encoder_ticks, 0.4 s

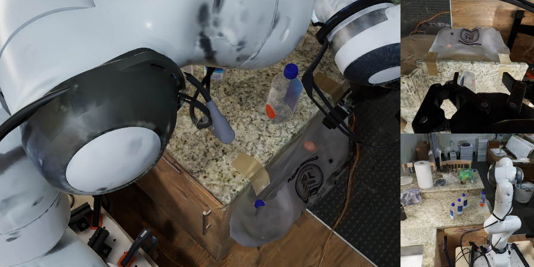R joints 4 12 -22 -113 17 121 -117, 573 -134 189, 4 17 -98, -100 -2 -4, 88. Camera 63 -240 854, 36 35 -86, 70 -72 0
2093,2179,1798,764,2244,3426,719,88

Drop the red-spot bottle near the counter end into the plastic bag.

2167,2169,1819,791,2144,3411,882,88
